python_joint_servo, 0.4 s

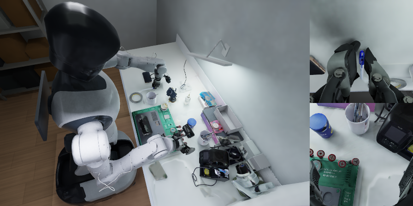R joints -88 -80 92 -127 -78 -2 64, 461 -239 214, 82 12 -56, 14 -99 -1, 121. L joints 30 -56 -27 -46 24 -1 -81, 445 377 19, -18 3 -98, -13 -99 0, 6. Camera 173 -505 1085, 17 55 -82, 96 -28 1
right.servo_j([-1.537, -1.400, 1.611, -2.218, -1.355, -0.043, 1.118])
right.gripper.move(0.121)
left.servo_j([0.517, -0.984, -0.479, -0.795, 0.410, -0.011, -1.407])
left.gripper.move(0.006)

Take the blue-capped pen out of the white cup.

left.servo_j([0.516, -0.988, -0.477, -0.793, 0.413, -0.018, -1.407])
left.gripper.move(0.027)
